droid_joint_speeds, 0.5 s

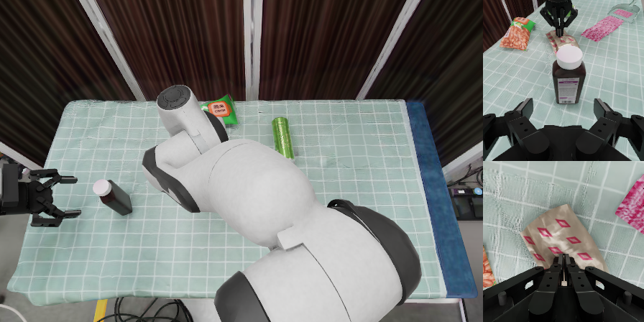R joints 30 41 8 -94 -9 135 67, 558 151 50, 1 -1 -100, -94 -33 -1, 2. L joints 17 10 29 -137 -55 111 103, 396 440 134, 34 -67 -66, -90 -44 -1, 85. Camera 205 -50 869, 41 10 -90, 13 -99 -5

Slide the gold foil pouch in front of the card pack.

[0.10, -0.14, 0.03, -0.26, -0.02, 0.11, 0.15, 1.00, -0.03, 0.00, 0.03, 0.00, 0.00, 0.00, 0.00, 0.00]
